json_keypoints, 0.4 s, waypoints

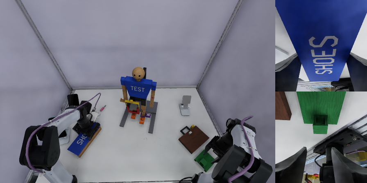R 134 -404 101, -8 13 -99, -82 -57 -1, 46. L 292 313 52, 7 6 -100, -43 -90 -9, 76. Camera -79 -18 836, 69 -1 -72, -2 -100 0
{"right": {"points": [144.0, -419.1, 219.8, 161.3, -385.1, 101.3, 107.5, -422.8, 100.9]}, "left": {"points": [283.1, 305.1, 171.4, 271.5, 269.6, 47.7, 312.4, 355.7, 56.2]}}

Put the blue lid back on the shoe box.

{"right": {"points": [143.9, -419.1, 219.7, 161.5, -384.9, 101.3, 107.1, -423.0, 100.8]}, "left": {"points": [286.6, 308.4, 152.6, 266.4, 268.7, 32.3, 306.5, 350.0, 32.9]}}
